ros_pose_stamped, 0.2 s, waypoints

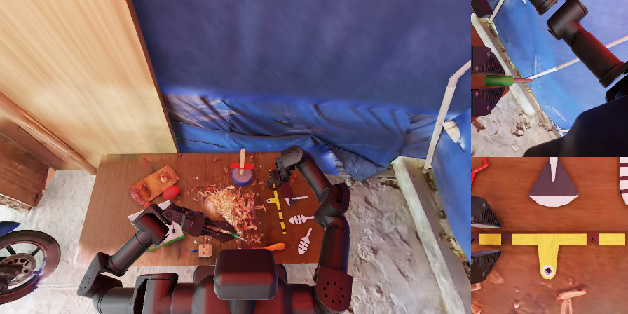R 512 -191 22, 5 0 -100, -13 99 0, 31. L 215 29 309, -22 -93 -29, -87 32 -38, 15. Camera 64 8 1268, 45 1 -90, -1 -100 -1
right_pose: {position: {x: 0.5121, y: -0.1905, z: 0.0220}, orientation: {x: -0.066, y: 0.997, z: 0.000, w: 0.026}}
right_gripper: {position: 0.0310}
left_pose: {position: {x: 0.2147, y: 0.0293, z: 0.3085}, orientation: {x: 0.360, y: -0.717, z: 0.457, w: 0.384}}
left_gripper: {position: 0.0149}

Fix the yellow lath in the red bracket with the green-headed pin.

right_pose: {position: {x: 0.5110, y: -0.1902, z: 0.0176}, orientation: {x: -0.066, y: 0.997, z: 0.004, w: 0.024}}
right_gripper: {position: 0.0314}
left_pose: {position: {x: 0.2149, y: 0.0296, z: 0.3086}, orientation: {x: 0.358, y: -0.719, z: 0.455, w: 0.386}}
left_gripper: {position: 0.0000}
